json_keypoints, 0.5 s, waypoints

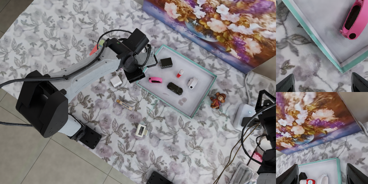R 443 -278 250, 83 37 -42, 1 -76 -65, 58. L 348 152 84, 18 -16 -97, -60 -80 2, 69. Camera 161 21 769, 16 11 -98, 53 -85 -1
{"right": {"points": [343.1, -322.0, 299.7, 442.3, -248.2, 274.8, 443.2, -307.5, 224.3]}, "left": {"points": [326.9, 171.3, 200.4, 321.7, 116.7, 84.8, 375.2, 187.4, 83.0]}}

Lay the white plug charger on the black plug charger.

{"right": {"points": [342.9, -321.6, 299.7, 442.2, -248.0, 274.5, 442.9, -307.2, 224.1]}, "left": {"points": [233.1, 240.4, 186.0, 240.3, 186.6, 70.2, 280.5, 265.5, 69.9]}}
